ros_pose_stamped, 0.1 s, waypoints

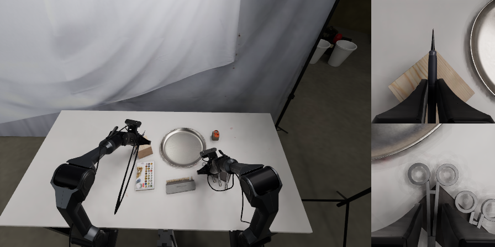R 326 -177 28, 32 11 -94, 30 -95 -1, 20. L 451 186 122, 53 -15 -83, -27 -96 0, 9. Camera -117 -53 956, 63 0 -78, 0 -100 0
right_pose: {position: {x: 0.3260, y: -0.1771, z: 0.0277}, orientation: {x: -0.974, y: -0.150, z: -0.168, w: 0.030}}
right_gripper: {position: 0.0203}
left_pose: {position: {x: 0.4507, y: 0.1863, z: 0.1216}, orientation: {x: 0.949, y: -0.131, z: 0.285, w: 0.040}}
left_gripper: {position: 0.0087}

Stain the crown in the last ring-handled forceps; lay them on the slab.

right_pose: {position: {x: 0.3238, y: -0.1772, z: 0.0483}, orientation: {x: -0.974, y: -0.150, z: -0.167, w: 0.030}}
right_gripper: {position: 0.0202}
left_pose: {position: {x: 0.4506, y: 0.1864, z: 0.1225}, orientation: {x: 0.949, y: -0.128, z: 0.284, w: 0.043}}
left_gripper: {position: 0.0000}
